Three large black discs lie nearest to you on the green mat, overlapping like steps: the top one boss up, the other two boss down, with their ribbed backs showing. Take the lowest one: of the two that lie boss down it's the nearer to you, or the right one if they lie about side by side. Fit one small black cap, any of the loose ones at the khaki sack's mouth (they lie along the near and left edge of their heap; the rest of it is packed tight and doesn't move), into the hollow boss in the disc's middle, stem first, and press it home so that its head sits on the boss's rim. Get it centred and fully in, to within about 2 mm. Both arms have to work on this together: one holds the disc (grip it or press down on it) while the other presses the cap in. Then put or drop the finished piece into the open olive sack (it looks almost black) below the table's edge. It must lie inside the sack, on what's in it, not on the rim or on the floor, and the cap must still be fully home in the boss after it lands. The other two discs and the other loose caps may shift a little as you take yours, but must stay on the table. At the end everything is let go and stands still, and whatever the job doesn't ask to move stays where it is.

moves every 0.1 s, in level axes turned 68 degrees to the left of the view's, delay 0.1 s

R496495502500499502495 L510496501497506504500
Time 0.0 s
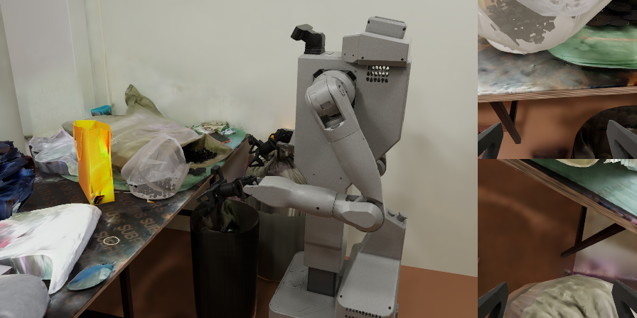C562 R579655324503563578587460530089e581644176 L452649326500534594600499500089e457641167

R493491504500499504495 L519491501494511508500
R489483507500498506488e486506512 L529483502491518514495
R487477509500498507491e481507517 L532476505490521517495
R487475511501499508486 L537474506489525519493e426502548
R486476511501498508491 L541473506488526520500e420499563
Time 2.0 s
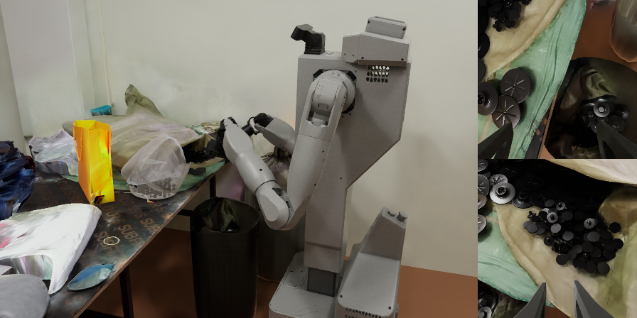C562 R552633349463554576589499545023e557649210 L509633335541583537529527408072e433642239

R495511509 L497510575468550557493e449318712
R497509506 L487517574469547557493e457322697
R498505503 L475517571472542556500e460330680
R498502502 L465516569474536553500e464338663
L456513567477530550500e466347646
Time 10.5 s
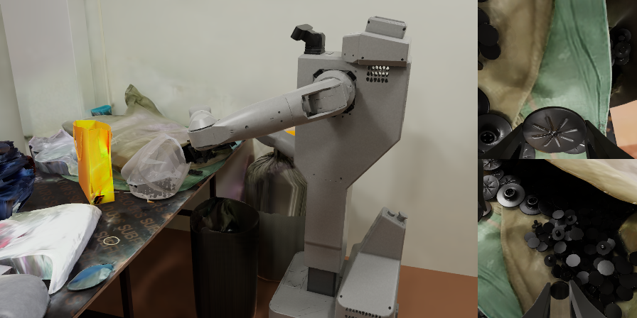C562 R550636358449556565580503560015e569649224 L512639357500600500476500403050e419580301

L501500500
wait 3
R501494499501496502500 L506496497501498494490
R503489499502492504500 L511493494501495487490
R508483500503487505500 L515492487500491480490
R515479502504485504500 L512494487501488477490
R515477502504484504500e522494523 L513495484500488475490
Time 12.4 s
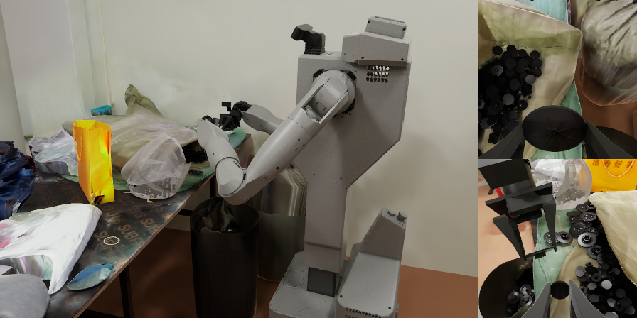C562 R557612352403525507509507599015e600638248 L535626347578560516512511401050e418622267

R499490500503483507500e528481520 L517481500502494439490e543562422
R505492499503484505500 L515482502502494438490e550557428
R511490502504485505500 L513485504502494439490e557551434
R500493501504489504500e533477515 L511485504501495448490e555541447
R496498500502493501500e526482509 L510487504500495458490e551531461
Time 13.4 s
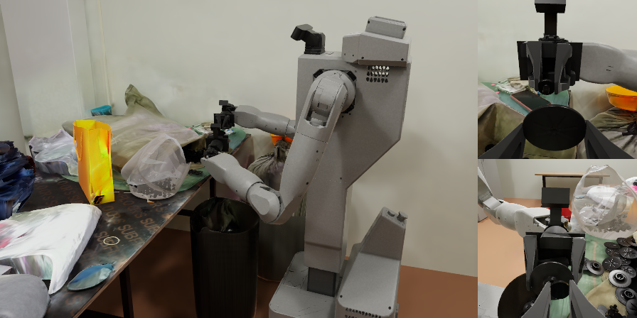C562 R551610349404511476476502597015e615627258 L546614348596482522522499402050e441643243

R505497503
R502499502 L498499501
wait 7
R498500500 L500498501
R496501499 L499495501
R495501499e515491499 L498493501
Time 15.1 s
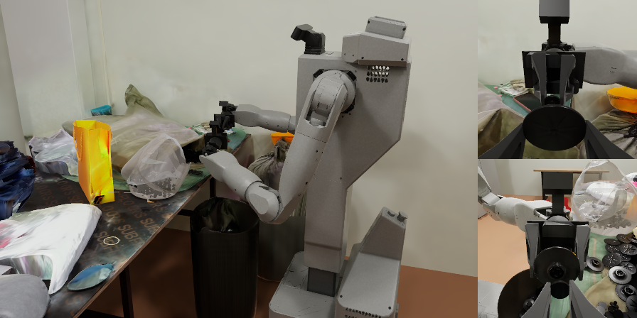C562 R549609350403512477477500597015e623622258 L545612348596482522522499403050e440643244

R496500498
L501498500
R496500499
R493501498e510491502
R494501498e513489502
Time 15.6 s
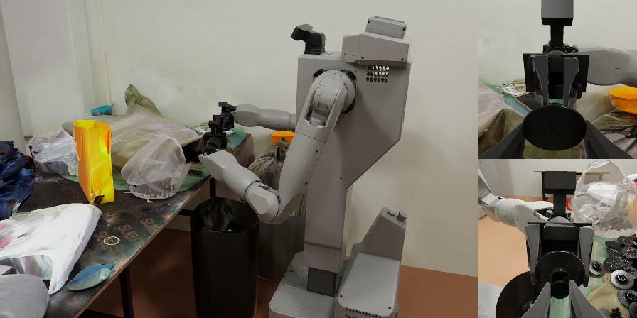C562 R547610349403512478477500597015e626619258 L545612349596482523523499403050e440642244

R498500499
R498499500
R494500499
R493501498e506494502
R493501499e507493502
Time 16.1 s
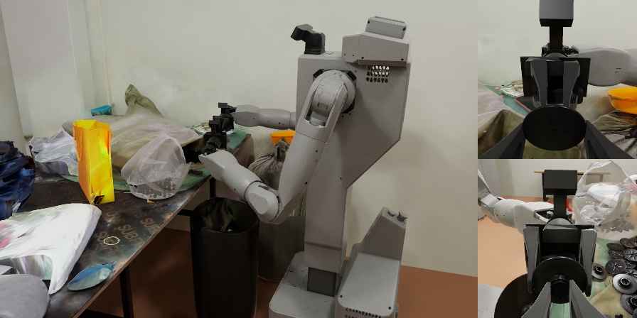C562 R545610349403512478478500597015e629617258 L544611349596482522523499403050e440642244

R493501497
R494501497
R492501497
R493501496
R494501496e503497501
R495501497e503497501
R495502496
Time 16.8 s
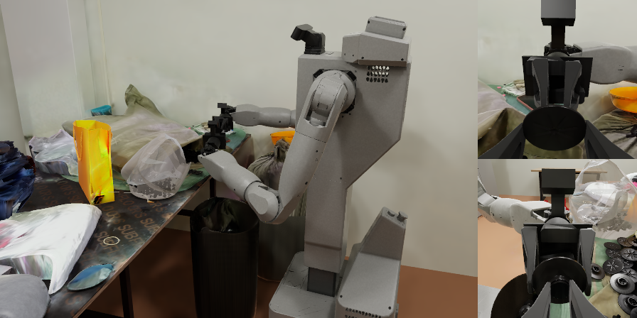C562 R544610349403513479479500598015e632615259 L544612349596482523523499403049e439642244

R495501496
R495501496
R495500497
R495500497
R498500498500499501514
R500499498500499501507
R503499499500499500509
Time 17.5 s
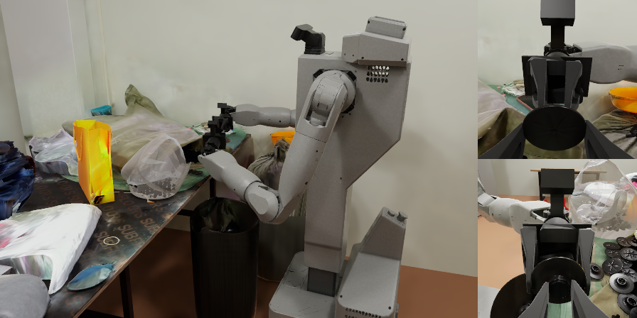C562 R544610349403513479478500598024e632614259 L544612349596482523523499403049e439642244

R507498501
R511498503e509490502 L489506493497498507490
R512498503e510489502 L479512485494496513490
R514497505 L466519474492495520490
R513497506 L457530470489492525490
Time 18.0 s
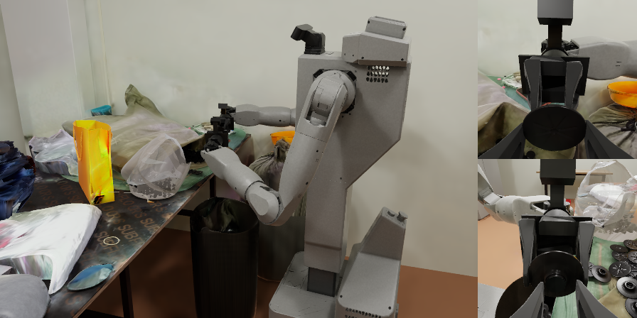C562 R545610348404513477476500597027e634613259 L540613343596498527527496404049e431641240

R508497504 L454534469489491527490
R505498502 L456533467489492527490
R504498502e507491502 L460540468489493526490
R505498502e508490502 L463544469490493524490
R507498504 L465552471490493522490
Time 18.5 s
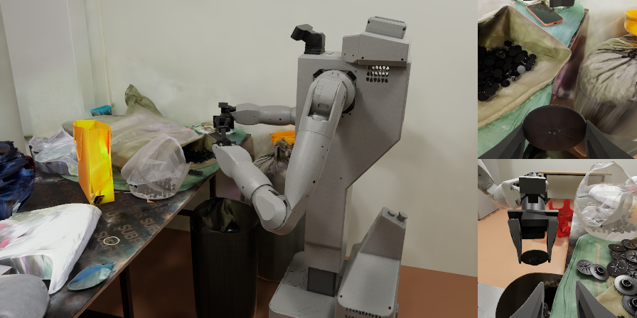C562 R546610348404513476475501597027e635611259 L519630329581546537544495410049e411636228

R504498504 L468558471490494521490
L472564471489494521490
L472565473490493521490
Re506492502 L477566478492494518490e479486497
Re507491502 L479568481492496515490
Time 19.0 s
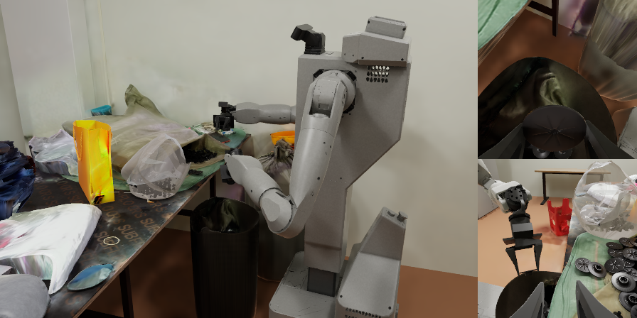C562 R547610349403512477477500597027e636609260 L508662315555576534555498417049e402632221

R503498501 L480570493496498509490
R501498501 L485567503500499503490
L490562503
R498501499 L495555498
L500537497
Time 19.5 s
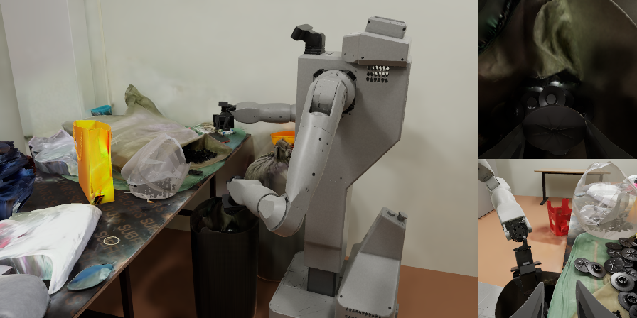C562 R547609349404513477477500597027e638608260 L501694314547582533557500418049e399630221

L502524499
Re505493502 L500511500500500500521
Re504494502 L499505501500499501521e498498503
R502499501 L498502500500499501520e497497503
L498501499
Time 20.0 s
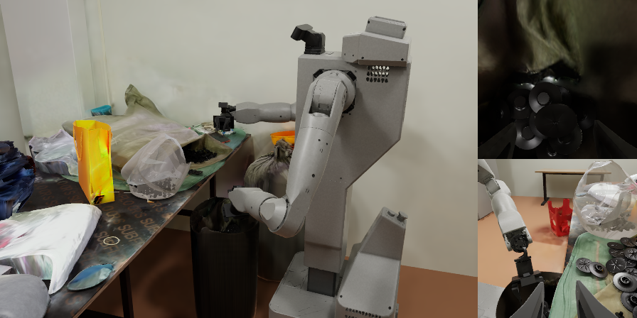C562 R548609349403512477477500597027e639606260 L503700312547582533558499418069e401631221

R499503499 L497500500
R499503498 L497501500
L498501500
L497495500
L497488498
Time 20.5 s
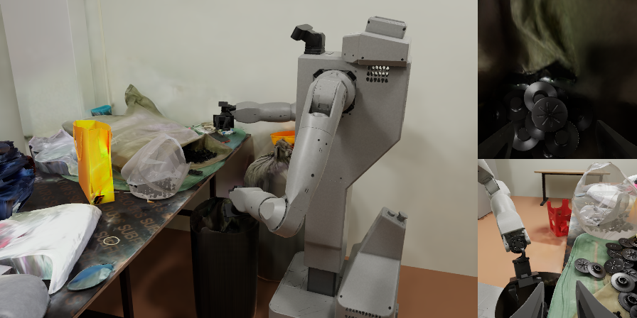C562 R548609349403513477477500597027e639606260 L503700312547582532557499418070e400631221

L494473497
L493461496
L492459496
L492464494
Re503494503 L495476494e484486505
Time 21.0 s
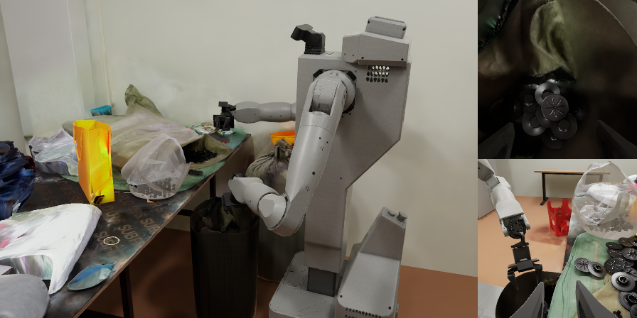C562 R548609349403513477477500597027e639606260 L500682312547582533557500418070e395627221

Re504493503 L497486496e487488507
R501498502 L498495498
R500497502 L498496502
L500497501
hold
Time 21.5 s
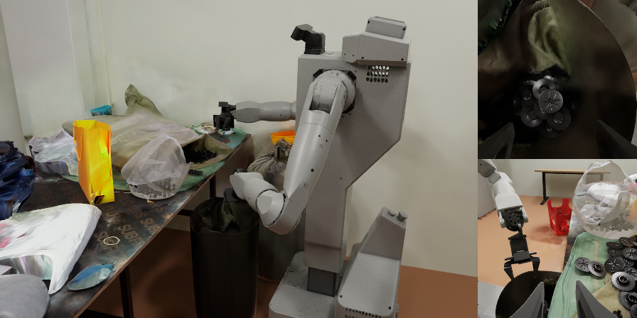C562 R548609349404513477477500597027e640605261 L500679309548582532557498418070e392624221

hold
hold
hold
hold
hold
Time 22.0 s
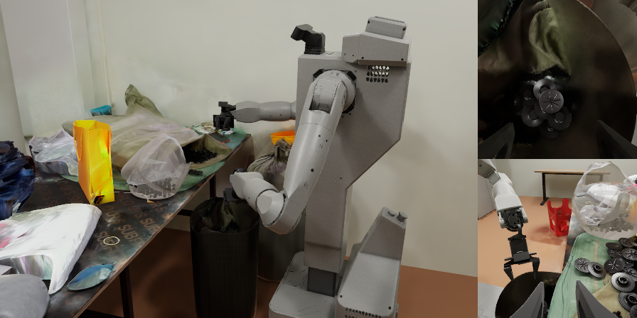C562 R548609349403513477477500597027e640605261 L499679309548582532557499418070e392624222

hold
hold
hold
hold
hold
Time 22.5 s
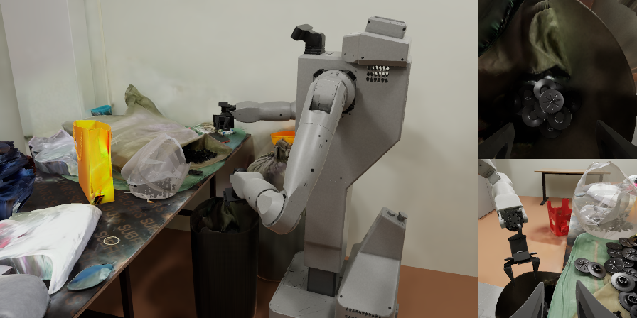C562 R548609349403513477477500597027e640605261 L499679309548582532557499418070e392624222

hold
hold
hold
hold
hold
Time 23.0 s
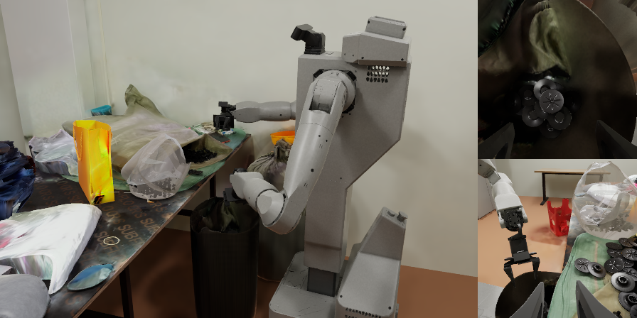C562 R548609349403513477477500597027e640605261 L499679309548582532557499418070e392624222

done
